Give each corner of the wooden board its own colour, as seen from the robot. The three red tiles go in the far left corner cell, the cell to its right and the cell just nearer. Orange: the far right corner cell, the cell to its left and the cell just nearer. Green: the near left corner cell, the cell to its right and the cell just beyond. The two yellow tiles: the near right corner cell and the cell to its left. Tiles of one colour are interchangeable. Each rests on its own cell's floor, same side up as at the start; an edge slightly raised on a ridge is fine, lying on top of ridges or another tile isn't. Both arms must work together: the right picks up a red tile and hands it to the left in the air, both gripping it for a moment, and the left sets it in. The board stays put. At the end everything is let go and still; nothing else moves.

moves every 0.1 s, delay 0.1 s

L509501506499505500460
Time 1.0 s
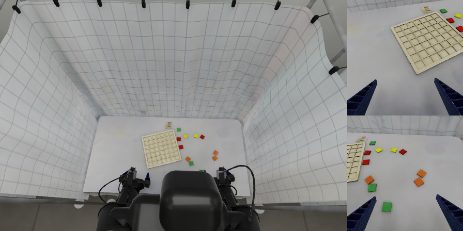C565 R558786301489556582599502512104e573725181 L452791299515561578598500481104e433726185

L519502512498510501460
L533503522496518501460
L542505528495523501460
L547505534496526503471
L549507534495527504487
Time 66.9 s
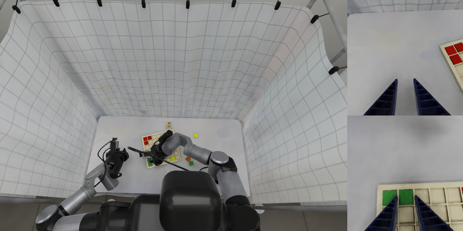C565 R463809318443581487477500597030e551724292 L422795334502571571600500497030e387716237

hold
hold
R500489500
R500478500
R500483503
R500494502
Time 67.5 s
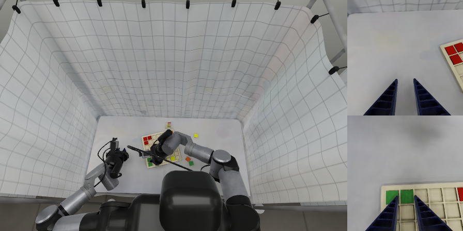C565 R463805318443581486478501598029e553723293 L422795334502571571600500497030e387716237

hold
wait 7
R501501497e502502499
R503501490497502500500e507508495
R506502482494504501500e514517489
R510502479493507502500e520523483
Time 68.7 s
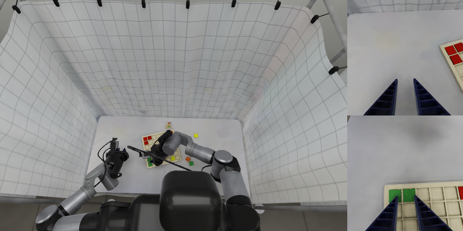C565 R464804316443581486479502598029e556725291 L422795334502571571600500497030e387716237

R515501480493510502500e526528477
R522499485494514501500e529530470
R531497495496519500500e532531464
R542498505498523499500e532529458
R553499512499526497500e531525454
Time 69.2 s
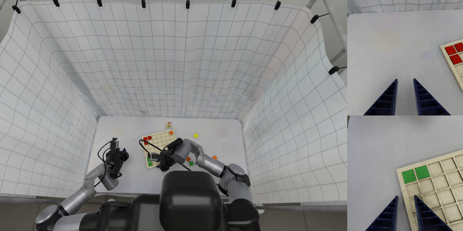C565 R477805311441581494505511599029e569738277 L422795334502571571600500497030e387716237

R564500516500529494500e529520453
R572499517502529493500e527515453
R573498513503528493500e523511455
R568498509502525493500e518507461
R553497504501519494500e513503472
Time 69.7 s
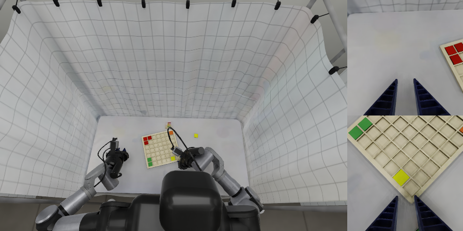C565 R512805318456587524553504584029e582747256 L422795334502571571600500497030e387716237

R533498502501511496500e508501483
R512499500501504499500e503501492
R503500499
hold
hold
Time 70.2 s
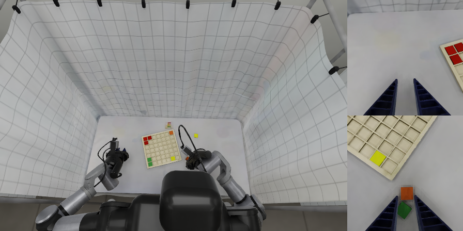C565 R524805319464588530564500576029e585747248 L422795334502571571600500497030e387716237

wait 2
R500506501
R501512501
R501515499
R499515498
R498512498
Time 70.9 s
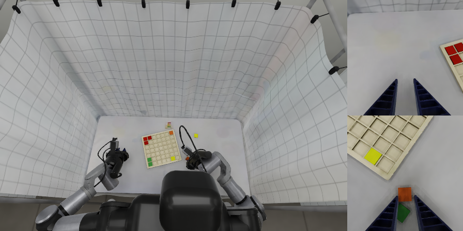C565 R524809320464588531565500576029e585748247 L422795334502571571600500497030e387716237

R499509498
R499504499499500500484
R499500499499500500484
R499500499499500500490
R498500499500500500491
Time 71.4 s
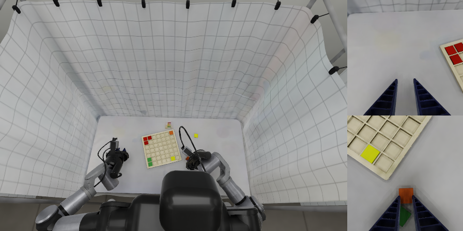C565 R524811319464588530565500576022e585748247 L422795334502571571600500497030e387716237

R498490499500500500492
R498480499
R499475501
R499475501
R499485501
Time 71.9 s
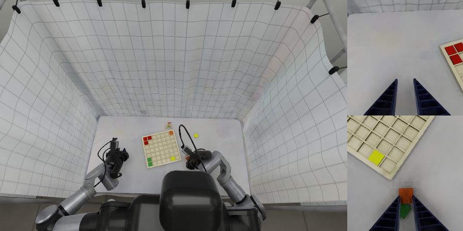C565 R524804319465589530565500576022e585747248 L422795334502571571600500497030e387716237

R499494501
hold
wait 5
R498501503500501500490e498500503
R492504511498505501490e493500511
R484508520497510502490e486500522
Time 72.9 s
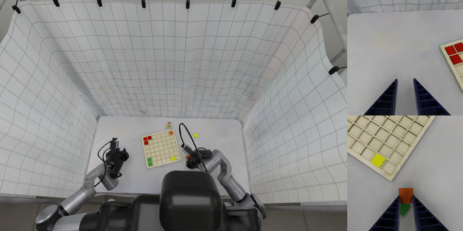C565 R524802320465589530567501575022e584747251 L422795334502571571600500497030e387716237

R477510529497513501490e479498530
R472511534497515500490e473495537
R468509538497517500490e468491540
R469507539498518499490e465487540
R471504539500518498490e464483538
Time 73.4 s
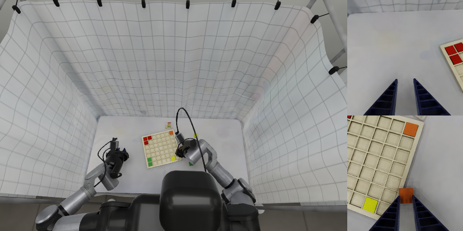C565 R511806337472590534585506552022e572744267 L422795334502571571600500497030e387716237

R474501537502517497490e465480534
R478498534503515497490e467480529
R483496529504512497490e471481522
R489495522504509497490e478485516
R494496513503505498490e487490509
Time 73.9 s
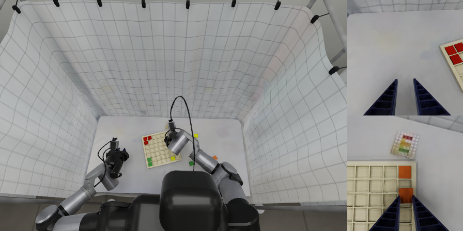C565 R500805354487589544597502526022e557735282 L422795334502571571600500497030e387716237

R498499506e495496503
hold
hold
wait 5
R499506499
R499511499
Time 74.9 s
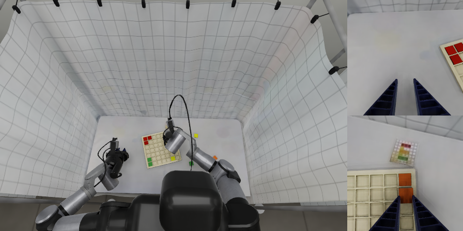C565 R499805357489588546597500523022e554733284 L422795334502571571600500497030e387716237

R500513498
R501512499e503494506
R501508499e504494507
R504502502
hold
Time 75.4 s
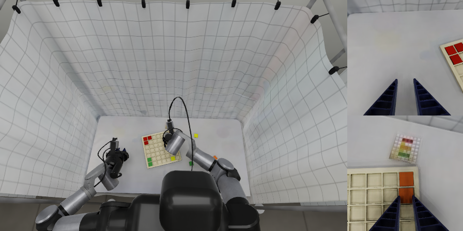C565 R499810356489588546597500523022e554732285 L422795334502571571600500497030e387716237

hold
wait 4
R500500500500500500514
R500500500500500500507
hold
Re502497503
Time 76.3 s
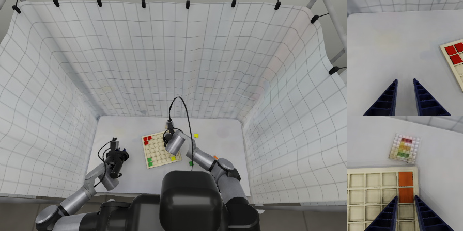C565 R499810356489588546597500523030e554732285 L422795334502571571600500497030e387716237

Re502497503
hold
hold
hold
R505493498500502500500
R510486495501505500500
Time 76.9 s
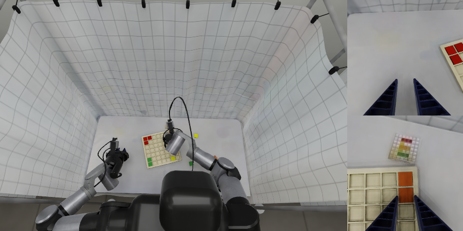C565 R500809356489588546597500522029e556732286 L422795334502571571600500497030e387716237

R525484487502512500500
R537485480502518501500
R548490474502522500500e537509487
R551492472503524500500e535508485
R553495471503524499500
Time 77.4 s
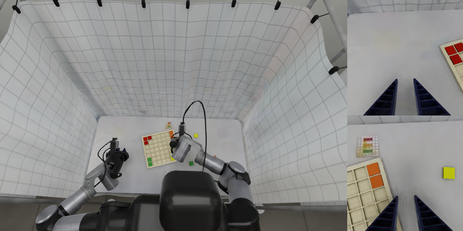C565 R517802348504586550600500491029e568735281 L422795334502571571600500497030e387716237

R552497470503525500500
R553499471503525499500
R554501471502525499500
R554504471502525499500
R555506471502526498500
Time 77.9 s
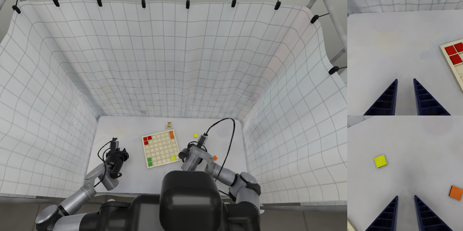C565 R545801333529583547585500448029e581741270 L422795334502571571600500497030e387716237

R549509473501523498500
R544511476501520498500
R530513483501514499500
R519515489500509499500
R509509495500504499500
